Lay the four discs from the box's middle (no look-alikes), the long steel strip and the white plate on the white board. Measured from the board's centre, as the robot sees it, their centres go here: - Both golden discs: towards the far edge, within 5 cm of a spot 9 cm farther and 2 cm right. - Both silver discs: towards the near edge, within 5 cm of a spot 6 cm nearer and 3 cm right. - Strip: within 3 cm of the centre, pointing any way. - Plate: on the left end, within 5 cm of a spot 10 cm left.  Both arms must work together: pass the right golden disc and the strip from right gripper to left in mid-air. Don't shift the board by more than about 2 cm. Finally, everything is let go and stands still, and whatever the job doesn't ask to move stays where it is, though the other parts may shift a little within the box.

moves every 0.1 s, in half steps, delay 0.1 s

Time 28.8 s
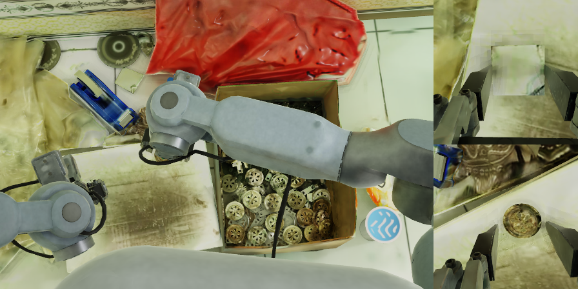C576 R475771313483599500595516475048e570676283 L438770294490596526591498541048e372645260

Re499490508 L495516491
L497512492
L499512496
L502514500
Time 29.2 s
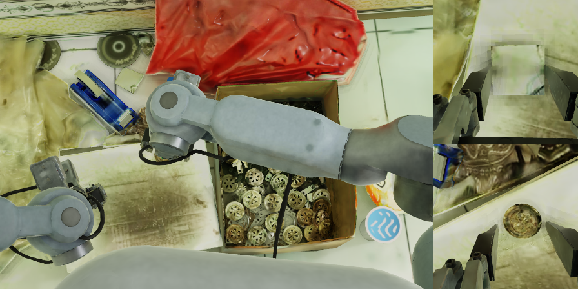C576 R475771314483599500595517475048e570675284 L437772292490596526591498542048e372646260

L500514500
L500508500500500500514
L500504500500500500512
L502502500502500500510
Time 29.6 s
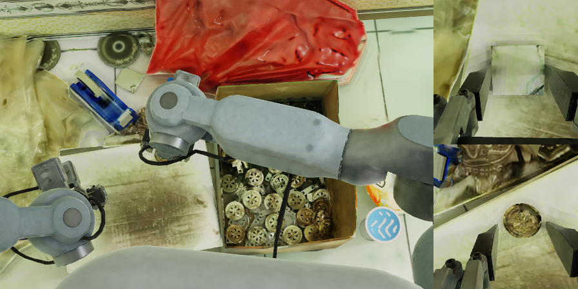C576 R475771313483599500595516475048e570675284 L437774292490596526591498542057e373647260

hold
hold
hold
hold
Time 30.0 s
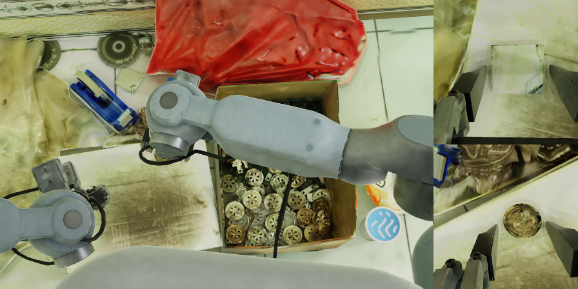C576 R475771313483599500595517475048e572674285 L437774292490596526591498542059e372646260

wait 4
R512460502 L506470501498496496500
R525422503 L511440505495492495500
R546430510502492500500 L522446517494486489500
R560460508504484499500 L533472520492482483500
R557484503502486498500 L524486517494486485500
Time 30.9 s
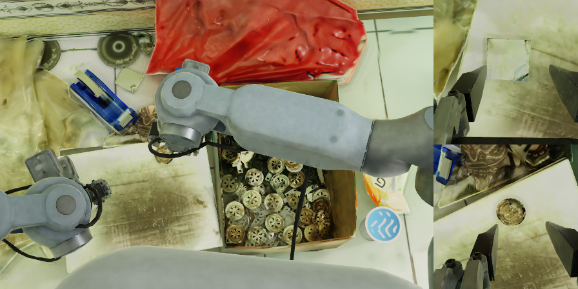C576 R481760314483599499596516479048e578670286 L441767292494598520587495549059e371643259

R559494500502484498500 L517488520496486488500
R566498499504482498500 L518490514494484487500
R577504502504482498500 L523488519494484485500
R573502501504480498500 L521488519492482487500
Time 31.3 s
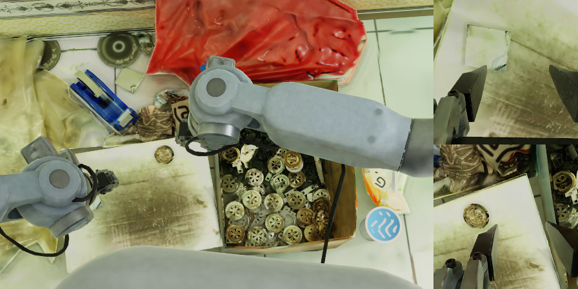C576 R496759314485599499599515492048e590665284 L447765294504599514579488560059e370642258

R575502500504480498500 L521488519492482487500
R575502500504482498500 L523488519494484485500
R575502500503482496500 L522490517494484485500
R575502500503480496500 L520490518492482487500
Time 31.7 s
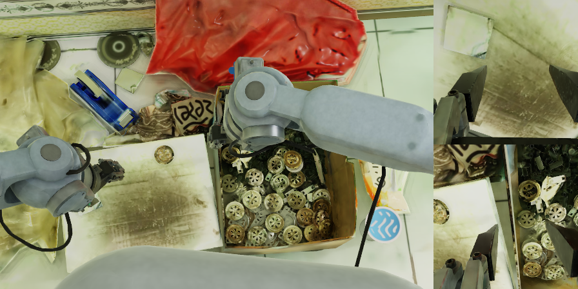C576 R510760314487599500599513506048e601660281 L452763296513599509570484570059e370641258

R573502501504480498500 L520490516492484487500
R575502500504482498500 L522490517494484485500e498510484
R577502500502482498500 L522490517494482485500e498512482
R575502500502482498500e541450491 L520490514492482487500
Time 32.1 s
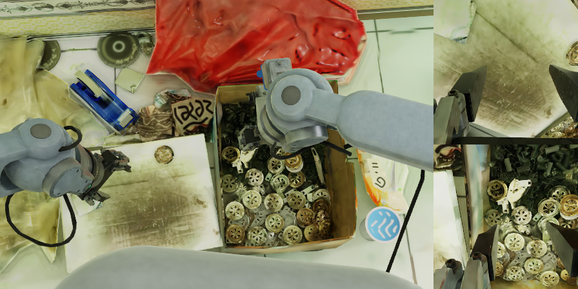C576 R522760314488599500598512519048e609655277 L456762298522597506560482578059e370642257

R575512502503482496500e534448496 L524488515492482485500
R575520502503478494500 L528488516489480481500
R558520498501484496500 L520492514492484487500e503538463
R540538501502490498500 L520492514492482487500
